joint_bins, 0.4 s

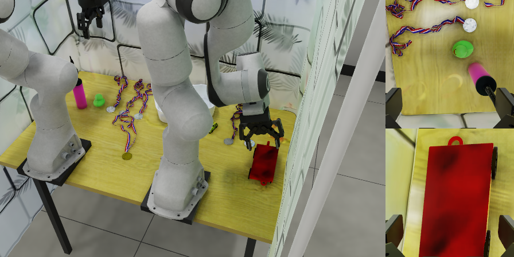R joints -47 -12 0 -172 -59 152 138, 175 -465 87, -24 -32 -91, -13 95 -30, 85. L joints 0 -40 -1 -153 1 112 45, 329 231 315, -2 2 -100, -100 1 2, 85. Camera -766 -518 1025, 69 23 -68, 32 -95 1

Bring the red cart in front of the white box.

127 128 129 128 128 128 128 255 128 128 128 128 128 128 128 255
